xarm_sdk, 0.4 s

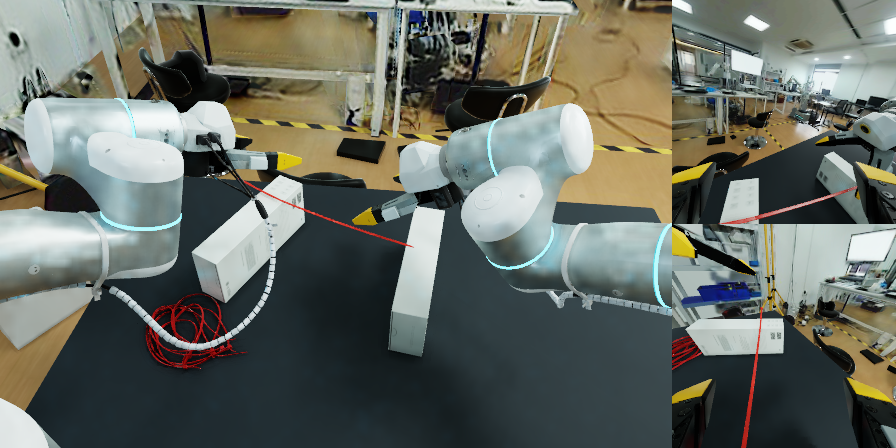R 934 57 158, 36 76 -54, 90 -43 0, 140. L 931 245 257, 69 -63 -35, -61 -77 20, 140. Camera 164 22 792, 73 11 -67, 14 -99 0
right.set_servo_cartesian([934.3, 57.5, 158.0, 179.9, -57.3, 64.7])
right.set_gripper_position(850)
left.set_servo_cartesian([931.4, 245.2, 256.5, 150.7, -66.2, -10.9])
left.set_gripper_position(850)

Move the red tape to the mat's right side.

right.set_servo_cartesian([911.3, 126.7, 133.9, 180.1, -51.8, 69.9])
